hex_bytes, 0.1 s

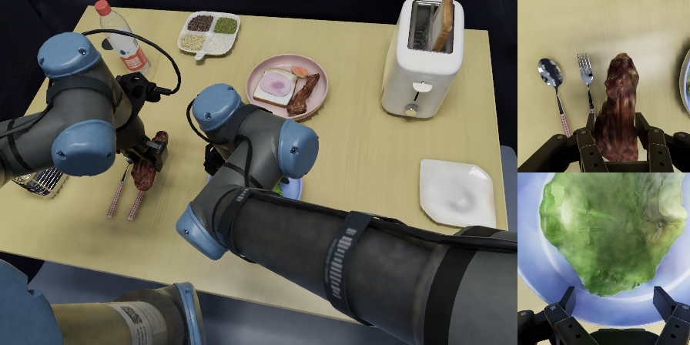R -31 726 303, 24 96 -11, 45 -1 90, 88. L -298 653 370, 0 100 0, 95 0 -32, 49. Camera 750, -8 89 46, 100 9 0

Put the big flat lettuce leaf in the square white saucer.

8028078218037F0805000800800800800800800AA2
